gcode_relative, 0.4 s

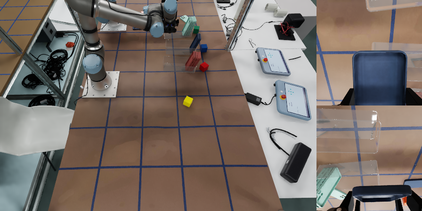R 500 -21 232, -1 57 -82, -100 -1 0, 75. L 499 38 211, 1 -34 -94, 100 1 0, 72. Camera 431 -1136 1006, -1 50 -87, 100 -1 -1

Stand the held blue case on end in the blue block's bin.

T1 G91 G1 X1.5 Y-7.0 Z-0.2 A0.1 B-0.2 C0.0 S50.2
T2 G91 G1 X0.5 Y2.3 Z7.5 A0.2 B0.0 C0.0 S88.4
